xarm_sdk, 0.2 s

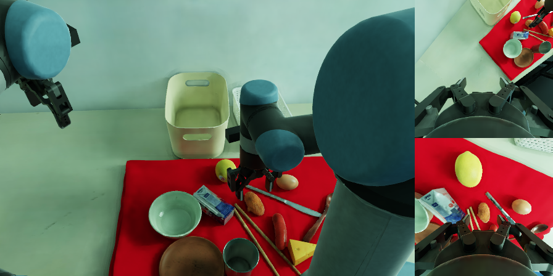R 333 -117 63, -14 -5 -99, 29 -96 1, 69. L 332 297 348, 3 1 -100, -67 -74 -3, 85. Camera -163 23 788, 69 -3 -73, -4 -100 0
right.set_servo_cartesian([333.3, -117.1, 63.2, 179.7, 8.3, 16.9])
right.set_gripper_position(689)
left.set_servo_cartesian([332.4, 297.4, 348.1, -178.5, -1.0, -42.1])
left.set_gripper_position(850)

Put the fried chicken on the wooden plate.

right.set_servo_cartesian([328.4, -120.0, 54.9, 179.7, 8.1, 16.8])
right.set_gripper_position(570)
left.set_servo_cartesian([332.3, 297.5, 347.9, -178.5, -0.9, -42.1])
